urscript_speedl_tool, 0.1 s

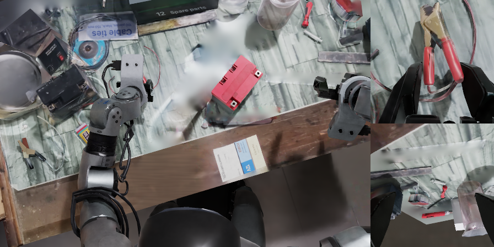R 276 691 168, 4 93 37, -98 -5 21, 81. L -154 835 217, 3 86 52, 100 0 -6, 38. Camera 864, -5 99 13, 100 5 0

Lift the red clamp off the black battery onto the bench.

speedl(in_tool([0.000, 0.000, 0.000, 0.00, 0.00, 0.00]), a=5) # right
rq_move(1) # right
speedl(in_tool([-0.016, -0.001, 0.024, 0.00, 0.00, 0.00]), a=5) # left
rq_move(255) # left
